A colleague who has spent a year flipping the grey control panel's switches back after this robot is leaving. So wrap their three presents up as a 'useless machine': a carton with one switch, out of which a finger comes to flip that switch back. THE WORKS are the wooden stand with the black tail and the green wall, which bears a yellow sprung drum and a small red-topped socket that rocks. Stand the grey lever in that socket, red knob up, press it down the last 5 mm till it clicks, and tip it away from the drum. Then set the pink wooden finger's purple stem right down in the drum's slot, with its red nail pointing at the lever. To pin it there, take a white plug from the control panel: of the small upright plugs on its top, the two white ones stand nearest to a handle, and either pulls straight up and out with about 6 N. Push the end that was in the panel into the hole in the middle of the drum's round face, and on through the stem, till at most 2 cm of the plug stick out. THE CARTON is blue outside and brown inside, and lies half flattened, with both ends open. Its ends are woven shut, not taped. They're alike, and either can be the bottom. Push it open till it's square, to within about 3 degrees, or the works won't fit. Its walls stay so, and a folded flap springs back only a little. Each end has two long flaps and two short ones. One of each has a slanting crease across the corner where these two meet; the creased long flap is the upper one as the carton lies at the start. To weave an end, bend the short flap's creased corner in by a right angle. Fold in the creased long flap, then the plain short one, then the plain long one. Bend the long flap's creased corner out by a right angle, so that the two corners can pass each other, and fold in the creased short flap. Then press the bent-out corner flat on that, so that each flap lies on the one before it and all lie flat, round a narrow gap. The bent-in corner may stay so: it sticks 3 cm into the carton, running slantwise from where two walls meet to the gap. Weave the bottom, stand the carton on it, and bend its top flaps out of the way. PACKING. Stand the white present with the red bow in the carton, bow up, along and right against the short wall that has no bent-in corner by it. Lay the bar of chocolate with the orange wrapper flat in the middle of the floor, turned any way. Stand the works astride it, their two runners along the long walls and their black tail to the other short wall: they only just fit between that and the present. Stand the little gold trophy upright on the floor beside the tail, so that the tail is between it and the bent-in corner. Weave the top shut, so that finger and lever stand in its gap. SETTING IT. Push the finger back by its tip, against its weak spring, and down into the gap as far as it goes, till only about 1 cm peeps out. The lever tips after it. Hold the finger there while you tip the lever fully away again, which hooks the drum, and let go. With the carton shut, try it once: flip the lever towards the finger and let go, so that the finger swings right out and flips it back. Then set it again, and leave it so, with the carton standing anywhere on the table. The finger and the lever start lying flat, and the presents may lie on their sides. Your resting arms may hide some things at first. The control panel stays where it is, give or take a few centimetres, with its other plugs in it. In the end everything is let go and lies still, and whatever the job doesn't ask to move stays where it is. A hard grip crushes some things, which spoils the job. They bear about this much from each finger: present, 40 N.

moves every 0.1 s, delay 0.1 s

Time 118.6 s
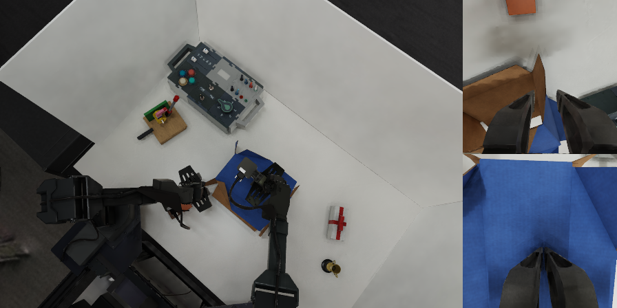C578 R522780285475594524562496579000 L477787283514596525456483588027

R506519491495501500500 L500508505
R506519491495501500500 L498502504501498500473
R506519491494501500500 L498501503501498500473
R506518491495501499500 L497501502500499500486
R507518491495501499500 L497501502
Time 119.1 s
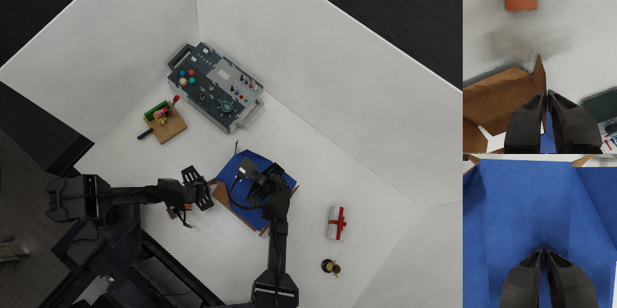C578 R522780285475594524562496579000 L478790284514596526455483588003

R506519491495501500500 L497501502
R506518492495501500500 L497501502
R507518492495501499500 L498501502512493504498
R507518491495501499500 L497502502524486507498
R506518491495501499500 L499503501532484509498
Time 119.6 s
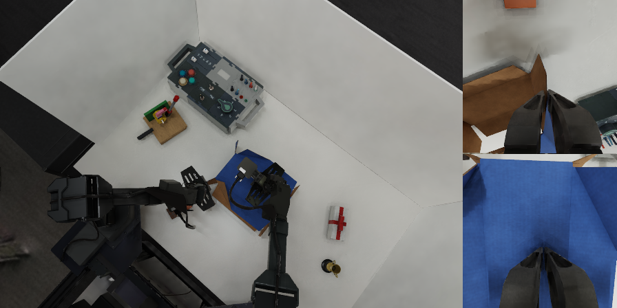C578 R522780285475594524562496578000 L478790285511594534449476583002

R506519491495501499500 L499503502534485509498
R506519491495501499500 L499504503535485508498
R506519491495501499500 L499505502534484507498
R506519491495501499500 L500505503534483505498
R506518491495501499500 L500505502534483504498
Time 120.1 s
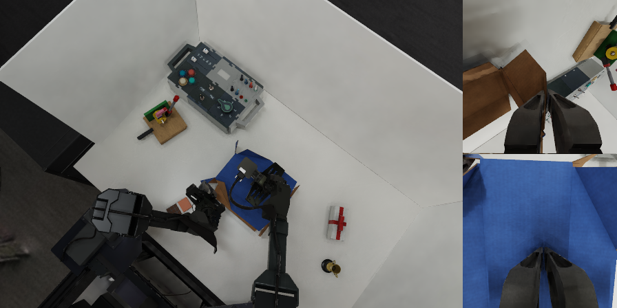C578 R522780285475594524562496578000 L478791286487564575435437542002

R506518491495501499500 L500506502532483502498
R505519491494501500500 L500506501530484501498
R506518491495501499500 L500506500519489501498
R506517491495501499500 L499505499509494502498
R505517491495501499500 L498504498502498502514
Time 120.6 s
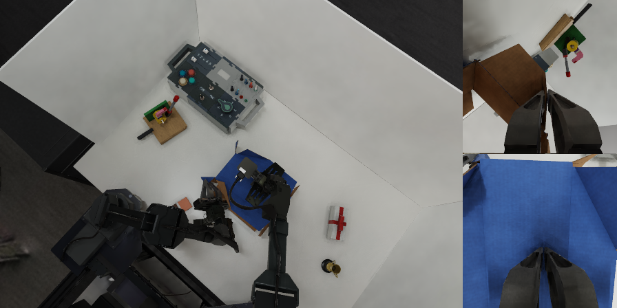C578 R522780285475594524562496578000 L479792288468527591430429496002

R506518491494501500500 L498504498499500501510
R506518491494501500500 L499503498499500500507
R505518491495501500500 L499499498
R505517491495501500500 L500499499
R505517492495501500500 L500498499
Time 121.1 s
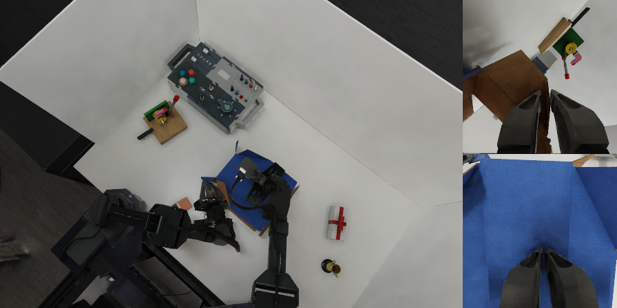C578 R522780285475594524562496578000 L478794288466527590431428495010

R505518491495501500500 L505494485
R505518491495501500500 L510490472
R505519491495501500500 L510492476
R505518492495501500500 L506496488
R505519492495501500500 L502499498
R505518492495501500500
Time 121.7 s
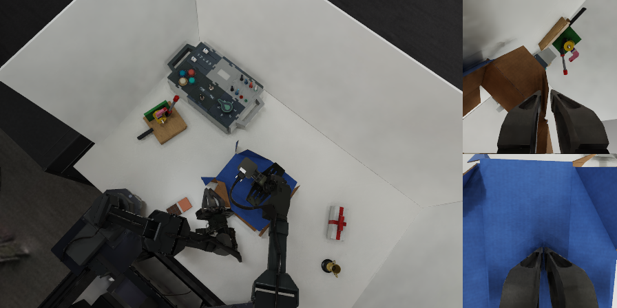C578 R522780285475594524562496578000 L481791280467526591431428496010

R505518492495501500500
R505519491495501500500
R505518491495501500500
R505519492495501500500
R505519492495501500500
R505518492495501500500
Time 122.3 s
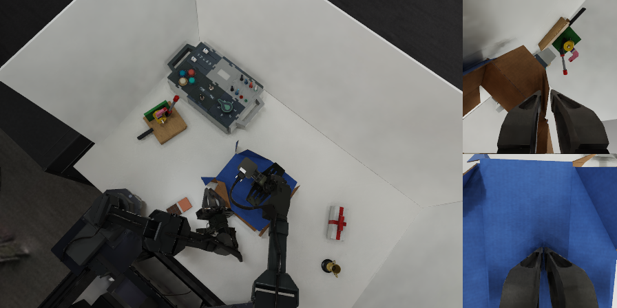C578 R522780285475594524562496578000 L481791280467526591431428495010

R505518492495501500500
R505519491495501500500
R505519491495501500500 L496497477
R505519491495501500500 L492493454
R505519491495501500500 L491490436
R505520491495501500500 L491489429
R505520491495501500500 L494489438498502497500
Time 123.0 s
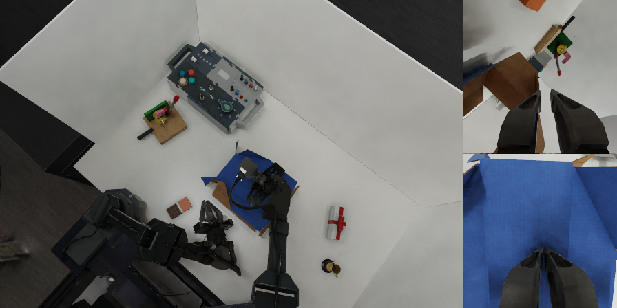C578 R522780285475594524562496578000 L479789266466526590432427495010

R505520491495501499500 L497489448497503495500
R505519491495501499500 L512486476493509486500
R505519492495501500500 L526483498489514478500
R505519491495501500500 L536477511486517473500
R505519491495501500500 L538475514486518473500
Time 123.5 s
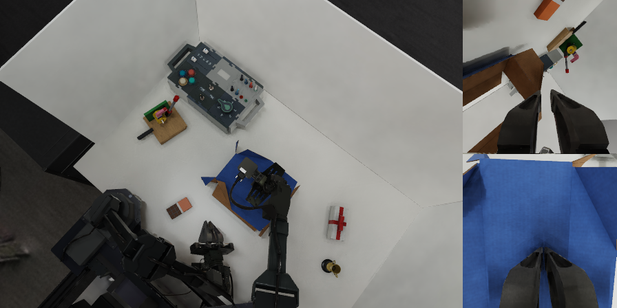C578 R522780285475594524562496578000 L483784252483539591421439511010

R505518492495501500500 L538472512485519474489
R505518492495501500500 L537470509485520474489
R505518491495501500500 L534466504485521475500
R505518491495501500500 L532464501486522475500
R505519491494501500500 L529470503488520479500
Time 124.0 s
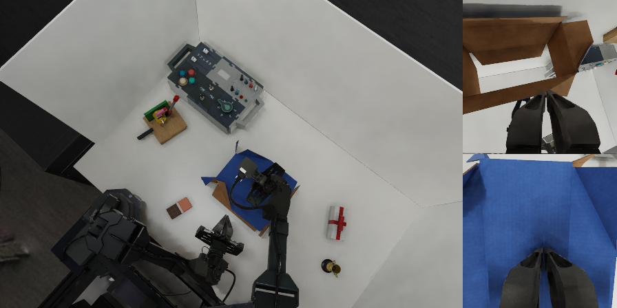C578 R522780285475594524562496578000 L499773256526556578414476545000

R505518491495501500500 L527478506489517482500
R505519491495501500500 L526499517493510489500
R505518492495501499500 L527515528496504494500
R505518492495501499500 L518516522498501497500
R505518492495501500500 L507511511
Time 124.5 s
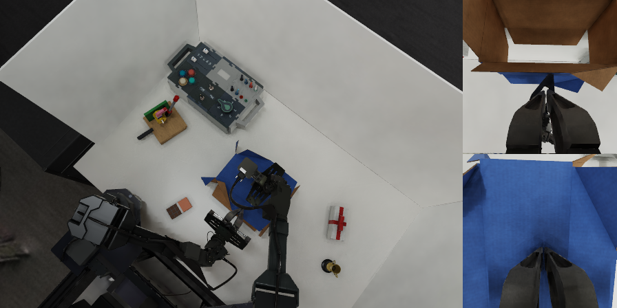C578 R522780285475594524562496578000 L511769263550557565421498562000

R505518491495501500500 L502504499
R505518492495501500500 L500503497
R505518492495501500500 L500503497
R505518492495501500500 L500503497
R505519491495501500500 L500502497
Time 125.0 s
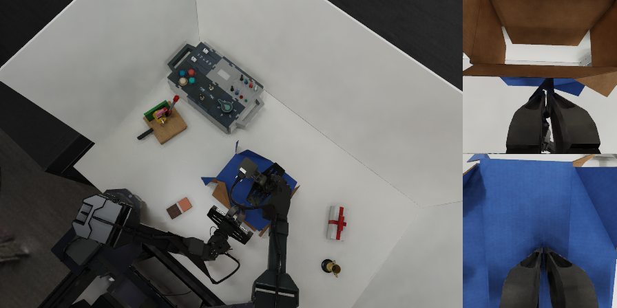C578 R522780285475594524562496578000 L512771265550557565421499561000

R505519491495501500500 L500501498
R505519492495501500500
R505518492495501500500
R505519492495501500500
R505519492495501500500 L497511491
R505519492495501500500 L495522484
R505519492495501500500 L494531484
